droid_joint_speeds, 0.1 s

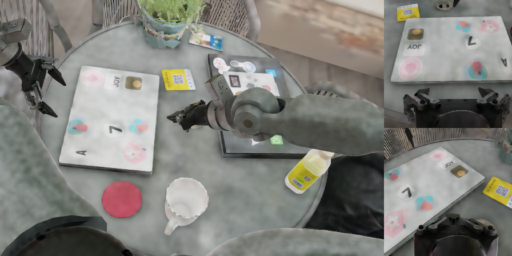R joints 8 73 -81 82 90 -23 15, 544 123 45, 38 52 -76, 80 -60 0, 0. L joints 163 47 -56 -34 -82 -35 68, 541 399 35, 3 -57 -82, -100 -5 0, 101. Camera -48 194 857, 57 -13 -81, 7 -97 21

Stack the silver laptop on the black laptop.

[0.00, 0.00, 0.00, 0.00, 0.00, 0.00, 0.00, 1.00, 0.01, 0.00, 0.00, 0.00, 0.00, 0.00, 0.00, 0.00]
